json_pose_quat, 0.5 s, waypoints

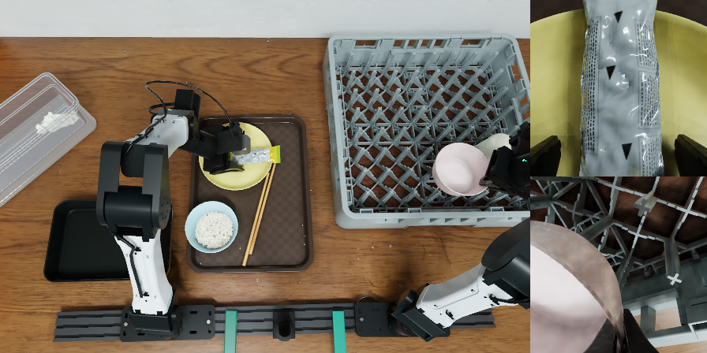R 273 -431 144, 12 21 -97, -46 -85 -24, 4. L 388 101 25, 0 -70 -71, -100 1 -1, 62. Camera 9 46 907, 35 -1 -94, -1 -100 0
{"right": {"position": [0.273, -0.431, 0.144], "rotation": [0.118, -0.962, 0.243, -0.030], "gripper": 0.004}, "left": {"position": [0.388, 0.101, 0.025], "rotation": [0.266, 0.649, -0.659, 0.271], "gripper": 0.062}}

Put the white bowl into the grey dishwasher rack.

{"right": {"position": [0.272, -0.428, 0.135], "rotation": [0.127, -0.961, 0.244, -0.014], "gripper": 0.000}, "left": {"position": [0.388, 0.100, 0.026], "rotation": [0.264, 0.650, -0.660, 0.270]}}
